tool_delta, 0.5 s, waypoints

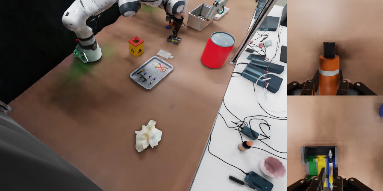R 278 828 1192, 0 100 0, 50 0 86, 20. L 270 846 1403, 0 100 0, 77 0 -64, 37. Camera 868, 0 83 56, 100 0 0

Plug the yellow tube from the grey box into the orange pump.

R501501519500500500499 L500500500500500500463
